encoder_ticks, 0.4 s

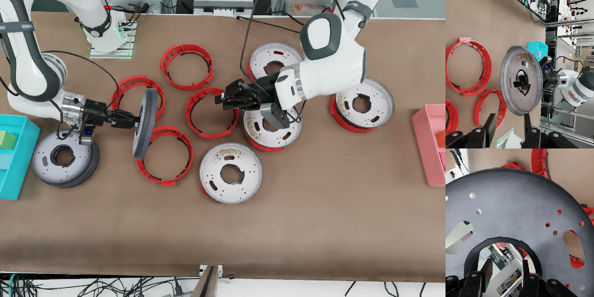R joints 23 10 -15 -128 81 113 -6, 519 -241 254, 2 91 -42, -63 -31 -71, 40. L joints -12 11 -21 -107 -68 131 8, 520 23 398, -1 -86 -51, 2 -51 86, 39. Camera 881 24 1056, -33 0 -95, -1 100 0
2305,2161,1872,587,2965,3334,1978,40,1914,2170,1810,825,1276,3538,2140,39

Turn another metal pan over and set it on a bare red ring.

2322,2239,1950,571,3233,3175,1847,80,1935,2199,1784,847,1123,3472,2159,38
